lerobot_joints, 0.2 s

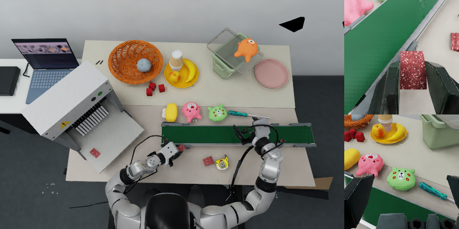R joints -29 -67 -27 4 39 57 46, 351 -293 226, 84 34 -43, 38 -93 -1, 82. L joints -42 35 -32 -32 -59 63 10, 273 -36 86, 47 -72 -51, -84 -55 1, 26. Camera 79 -5 1034, 36 0 -93, 0 -100 0
{"right_j1.pos": -28.6, "right_j2.pos": -67.2, "right_j3.pos": -26.9, "right_j4.pos": 4.1, "right_j5.pos": 38.7, "right_j6.pos": 57.2, "right_j7.pos": 46.3, "right_grip.pos": 100, "left_j1.pos": -42.0, "left_j2.pos": 35.3, "left_j3.pos": -31.9, "left_j4.pos": -32.2, "left_j5.pos": -59.1, "left_j6.pos": 62.7, "left_j7.pos": 10.0, "left_grip.pos": 31}

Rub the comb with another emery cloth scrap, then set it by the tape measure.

{"right_j1.pos": -28.6, "right_j2.pos": -67.2, "right_j3.pos": -26.9, "right_j4.pos": 4.1, "right_j5.pos": 38.7, "right_j6.pos": 57.2, "right_j7.pos": 46.3, "right_grip.pos": 100, "left_j1.pos": -44.4, "left_j2.pos": 28.5, "left_j3.pos": -39.4, "left_j4.pos": -28.1, "left_j5.pos": -54.2, "left_j6.pos": 60.7, "left_j7.pos": 10.0, "left_grip.pos": 0}
